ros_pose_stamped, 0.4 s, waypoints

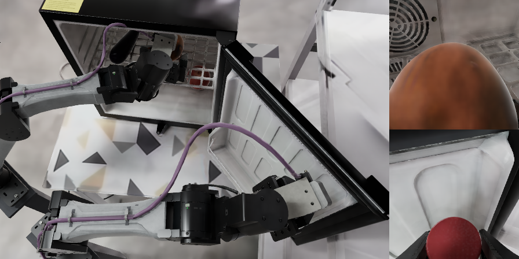R 420 -575 397, 79 -48 -38, -53 -85 -1, 35. L 577 -79 289, 89 33 -31, 34 -94 -2, 82. Camera 184 -496 960, 34 28 -90, 64 -77 0
right_pose: {position: {x: 0.4198, y: -0.5749, z: 0.3966}, orientation: {x: 0.798, y: -0.229, z: 0.538, w: 0.149}}
right_gripper: {position: 0.0354}
left_pose: {position: {x: 0.5774, y: -0.0790, z: 0.2890}, orientation: {x: -0.800, y: -0.132, z: -0.575, w: 0.109}}
left_gripper: {position: 0.0819}

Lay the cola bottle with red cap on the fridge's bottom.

right_pose: {position: {x: 0.4025, y: -0.5699, z: 0.3966}, orientation: {x: 0.799, y: -0.234, z: 0.533, w: 0.149}}
right_gripper: {position: 0.0000}
left_pose: {position: {x: 0.5186, y: -0.1023, z: 0.3090}, orientation: {x: -0.798, y: -0.131, z: -0.577, w: 0.112}}
left_gripper: {position: 0.0822}
